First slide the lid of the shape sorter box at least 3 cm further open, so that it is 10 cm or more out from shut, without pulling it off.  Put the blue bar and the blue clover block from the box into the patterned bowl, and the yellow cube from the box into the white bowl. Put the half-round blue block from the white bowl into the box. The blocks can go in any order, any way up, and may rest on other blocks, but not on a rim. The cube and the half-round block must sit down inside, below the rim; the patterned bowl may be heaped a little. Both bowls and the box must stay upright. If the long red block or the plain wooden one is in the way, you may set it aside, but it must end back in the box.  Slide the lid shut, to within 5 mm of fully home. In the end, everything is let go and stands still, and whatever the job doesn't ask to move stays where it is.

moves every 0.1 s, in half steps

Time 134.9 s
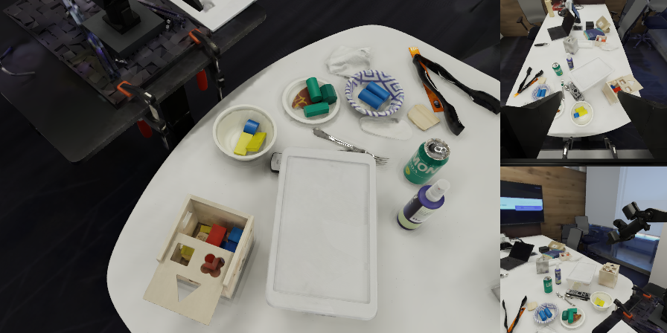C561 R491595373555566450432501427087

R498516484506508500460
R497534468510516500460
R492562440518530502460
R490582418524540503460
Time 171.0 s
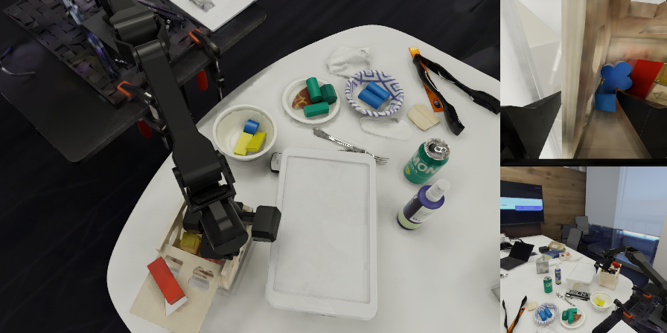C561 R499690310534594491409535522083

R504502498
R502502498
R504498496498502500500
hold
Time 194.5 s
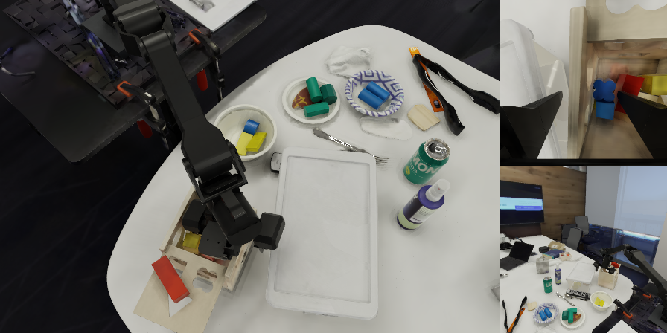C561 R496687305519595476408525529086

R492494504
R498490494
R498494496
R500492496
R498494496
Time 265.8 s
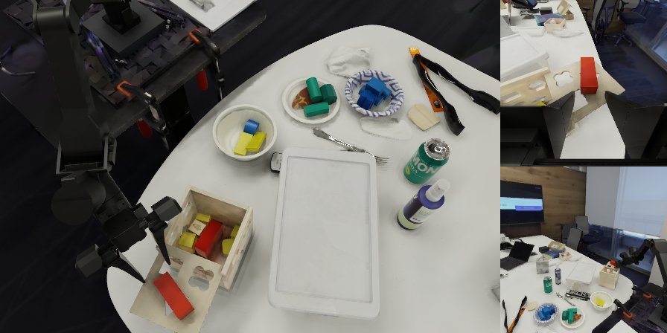C561 R461669286550559437422499437047

R515500480
R515498480
R508500488
R502502496
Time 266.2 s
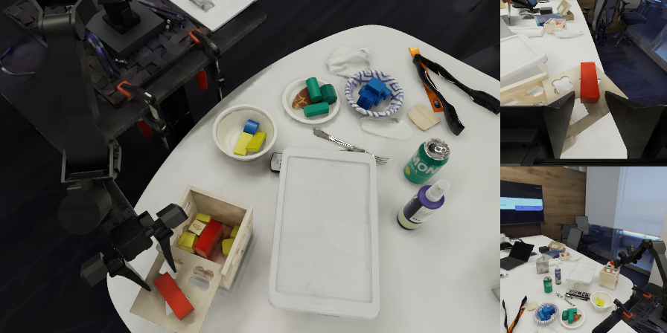C561 R464669284550560437422499437047

hold
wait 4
R500500500500498500492
R502500500500498500492
R500502502502500500484
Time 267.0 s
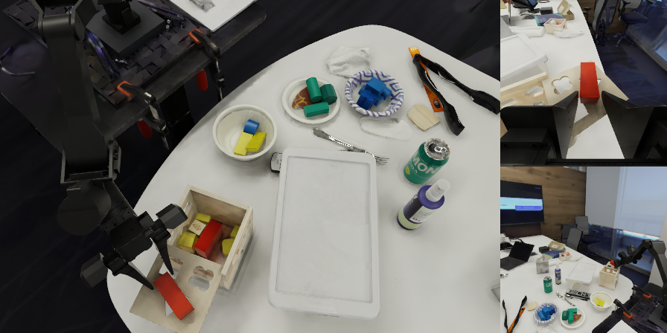C561 R464670283550560438423499437036

R500498500500500500484
R500502500500500500484
R500502500500500500484
R500500500500500500484
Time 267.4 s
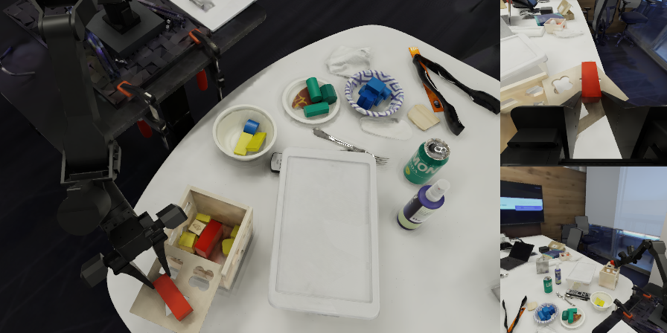C561 R464670283550560438423499437025

R498502500500500500485
R500500500500500500492
R500498500500500500492
R502482502502504502492
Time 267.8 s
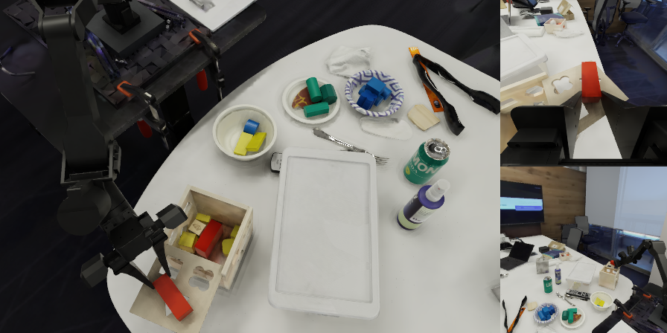C561 R464670283550560438423499437025

R504468508506508504490
R512460518518522508490
R519462529530532513490
R529468539542542517490
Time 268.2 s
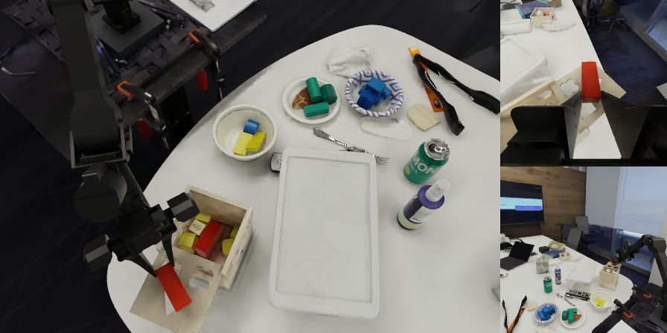C561 R466663288535573441413501450025

R531470543545546521490
R531474543544550517490
R533476541542550513490
R521490527526558493490
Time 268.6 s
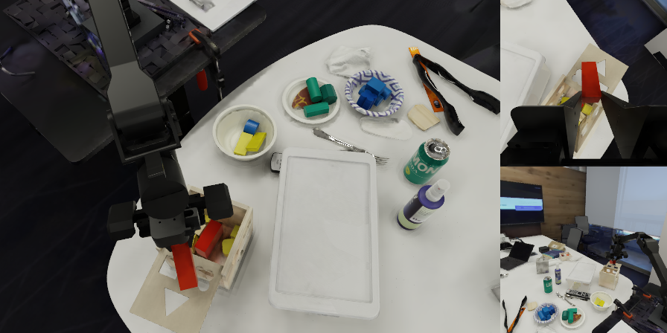C561 R473657296508590457402500482025

R514494516511564478490
R512500508503566472490
R512498510503566472490
R514498512503566472490
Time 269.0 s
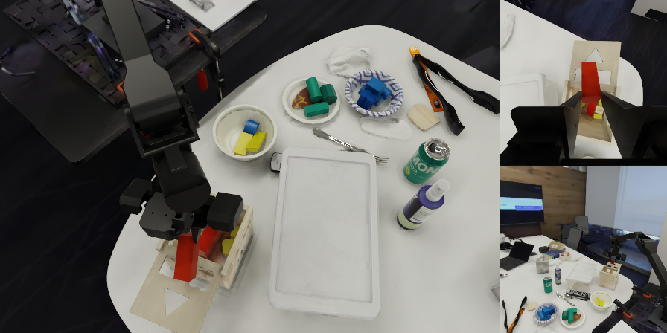C561 R476657298503590458406517528025

R514500512503566472490
R514502510503566472490
R514502510503566474490
R516498510503566474490
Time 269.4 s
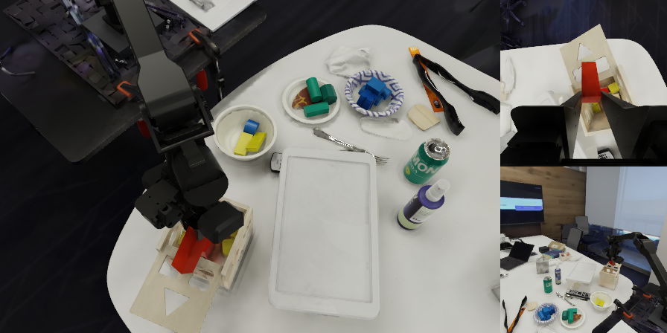C561 R478657300498591458433530568025

R514500510503566472490
R514502510503566472490
R512504510505566472490
R512502510503566472490
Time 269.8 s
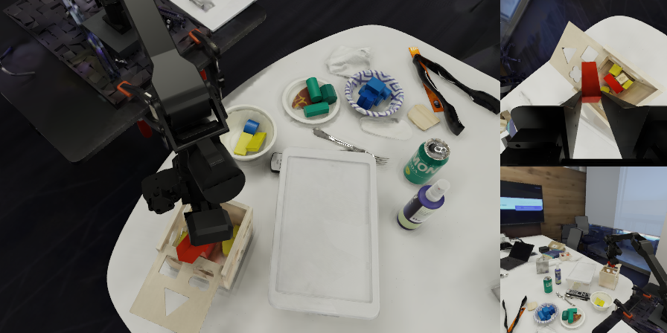C561 R481657303495592461476537590025

R514500510503566472490
R514502508503566472490
R516500510503566472490
R510502508503552478490
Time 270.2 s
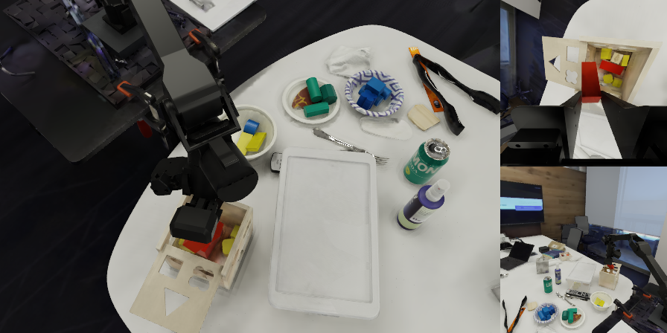C561 R483658305494593464525536590025

R508500506502538484490
R504500502500518494490
R502498500500506498490
hold
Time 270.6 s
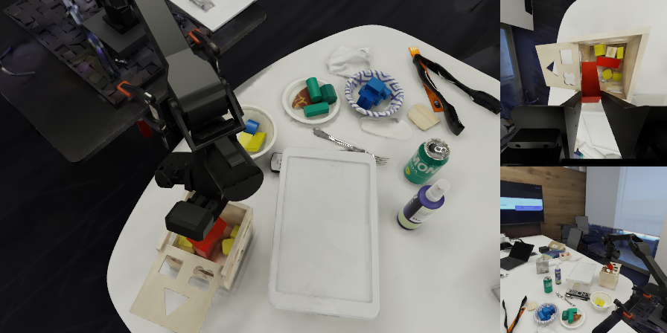C561 R484658305494594466537534586025

hold
hold
R498510494502498496490
R496522490504496494490
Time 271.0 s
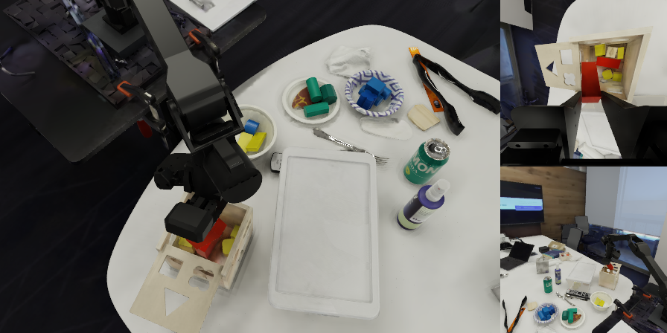C561 R484659305495594466537533587025

R492540482506492488490
R493552478508490484490
R491554480506492486490
R494548486506494490490
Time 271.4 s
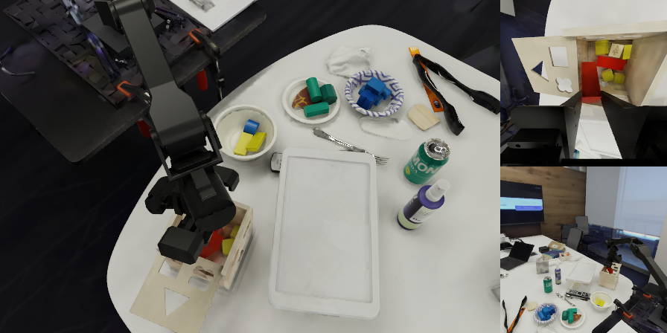C561 R482669301506596471535525590025

R500538492502496496490
R500536494
R498536496502502500490
R498534496
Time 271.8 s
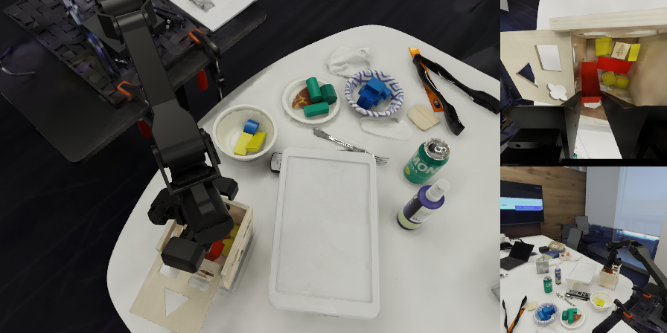C561 R482676301507596473534523591025

R500526502506498494490
R500518506510496486490
R500514514514496484490
R502514518516496484490
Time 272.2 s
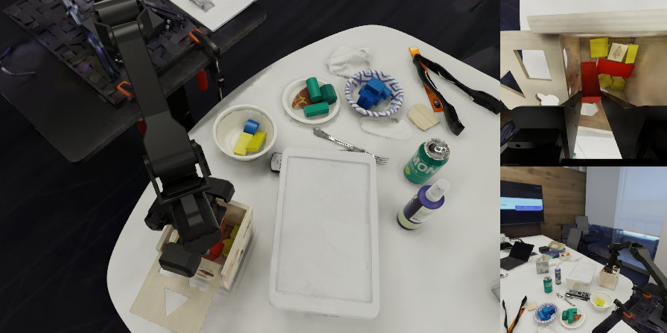C561 R482680302515597480535513593025

R502508512510498492490
R502502504
hold
hold
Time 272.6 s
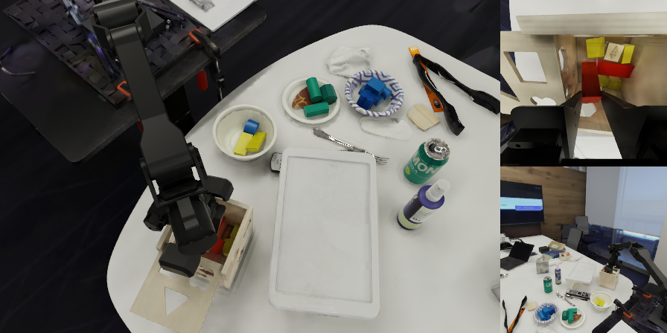C561 R482680303517597483534510593025

hold
hold
R498514500502500498490
R494526500504500496490
R492532502506498496490
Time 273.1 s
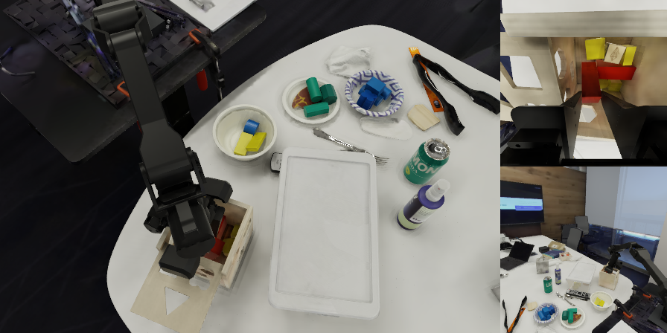C561 R481684303519597485534508594025

R488530500506500494490
R488518502504500498490
R486510504504500502490
R488506504502500506490
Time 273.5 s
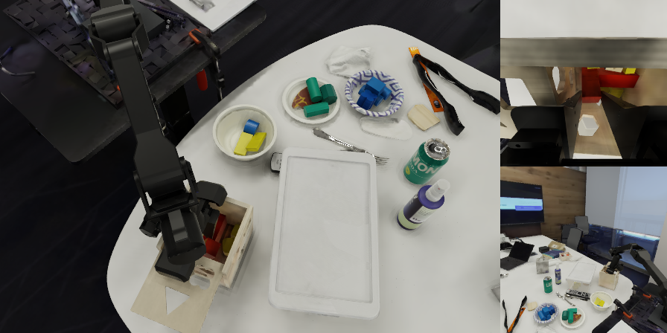C561 R479687304520597488534505594025

R488506506502500506490
R492504504
hold
hold
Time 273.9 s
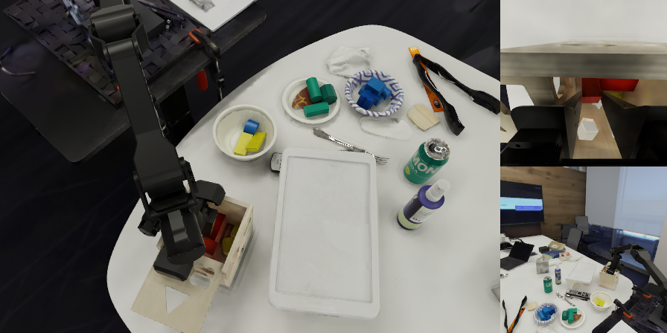C561 R478687304518598489534505594025

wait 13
R500500502
R500500504500500498490
R500488504
R500478502
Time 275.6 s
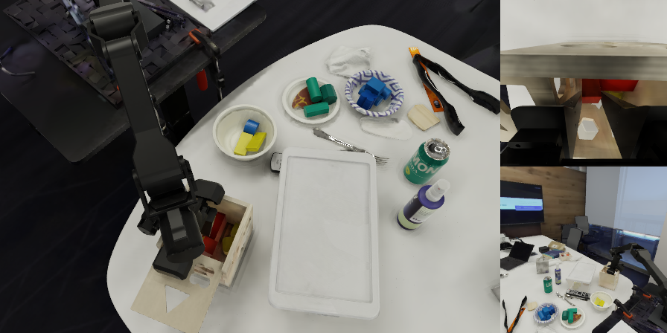C561 R478687305518598488534505594025

R500470502498500500490
R500470500
R500484500
R500494498
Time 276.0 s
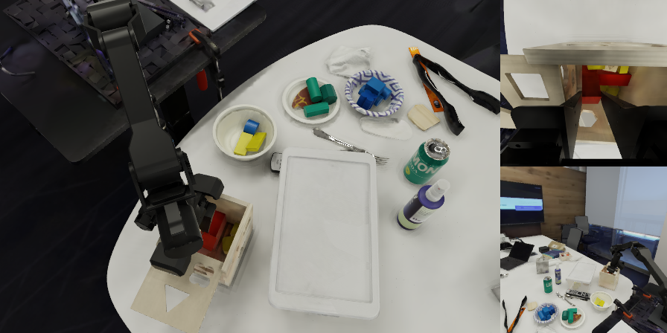C561 R478682305518598488534505594025

R498502500
R498506500
R498506500
R496508500
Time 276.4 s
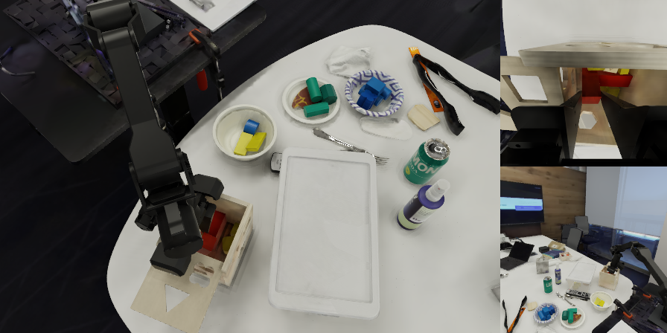C561 R477683305518598488534505594025

R498504500
hold
R504490502498502508490
R506480504496502514490
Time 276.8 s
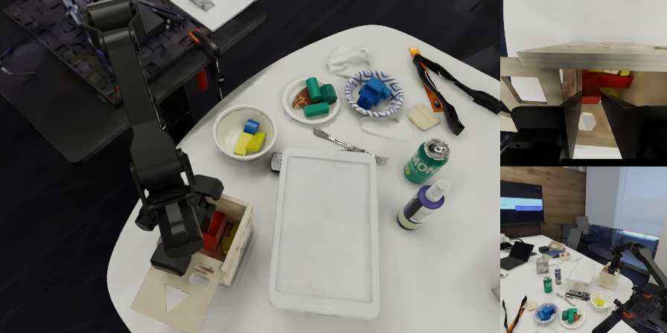C561 R477684305517598488534506594025

R510472502494502518490
R508470502494502518490
R504482500496502512490
R500492498
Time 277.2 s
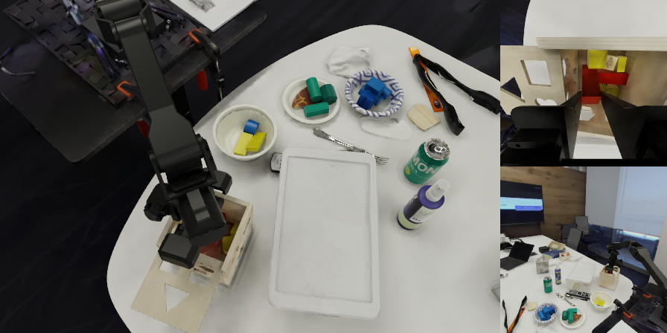C561 R479679306505599484533514593025

R498496496
hold
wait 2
R500500500
R498502500
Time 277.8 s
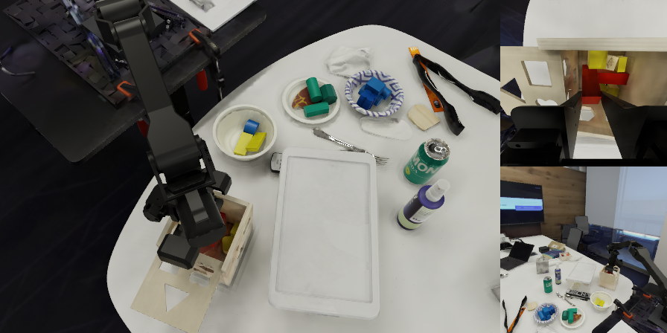C561 R479679306505599484533513593025

R496504500
R496508500
R496506500
R496508500
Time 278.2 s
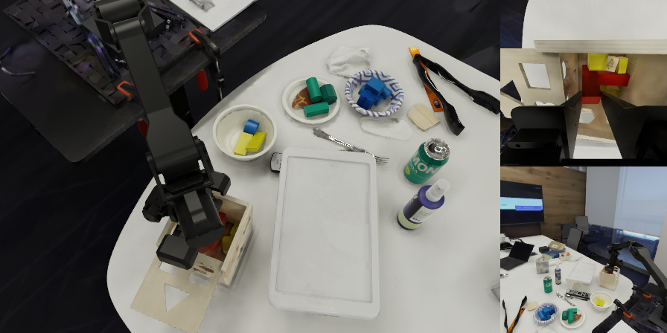C561 R478680306506599484534513593025

R494508500
R496506500
R496508500
R496508500
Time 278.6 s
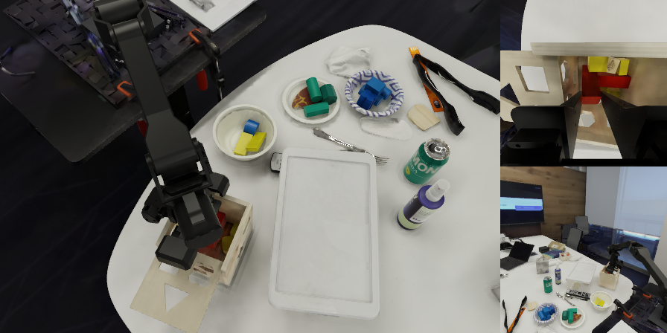C561 R478681306506599484534513593025

R496504500
R498504500
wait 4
R500496500
R500496502
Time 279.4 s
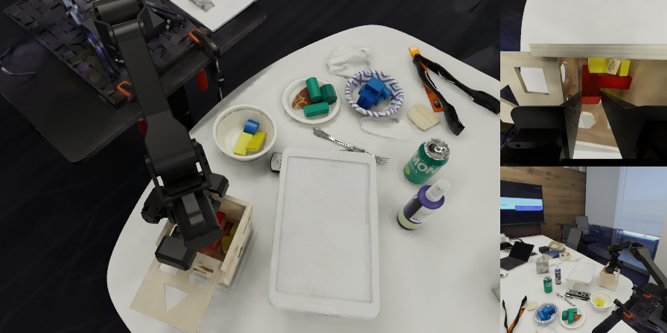C561 R477682306506599484534513593025

R498492502
R498490502
R500490502
R498490502
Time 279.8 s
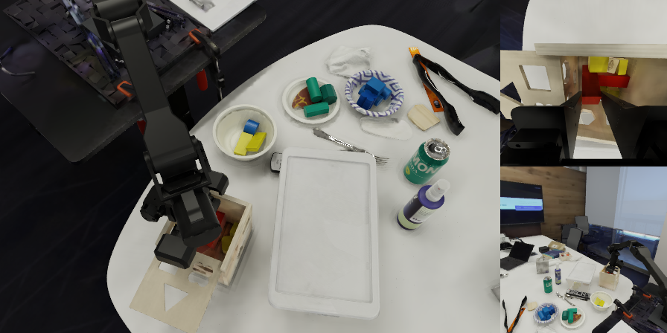C561 R477680306506599484534513593025

R498488502
R498488502
R500488502
R500488502
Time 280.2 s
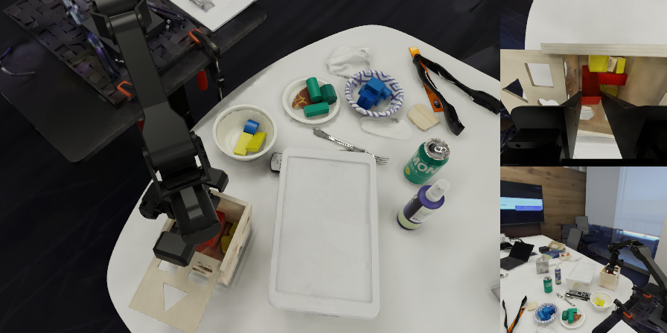C561 R477678307506599484533513593025

R498490502
R498488500
R498488500
R500488502
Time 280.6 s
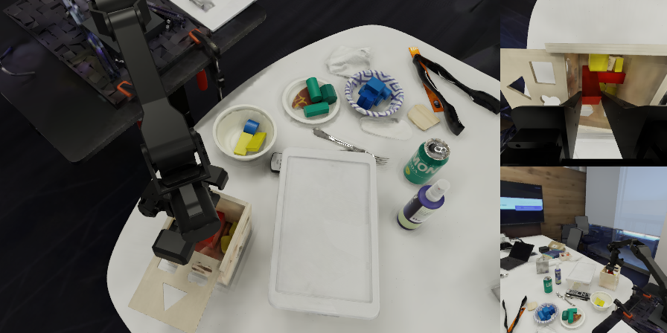C561 R477675307506599484533513593025

R500494502
hold
hold
hold
R500498502500500500505
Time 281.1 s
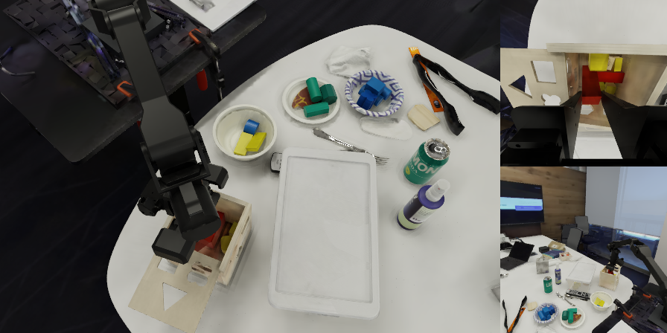C561 R477675307506599484533513593025

R500498506
R502500512
R506502516
R506500518
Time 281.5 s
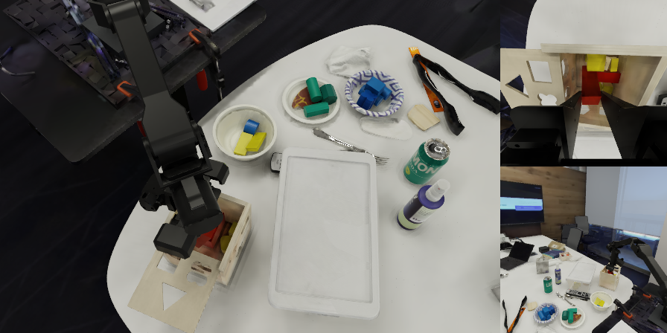C561 R478675310505599484533513593025

R508500518
R506498516
R506500516
R504498508
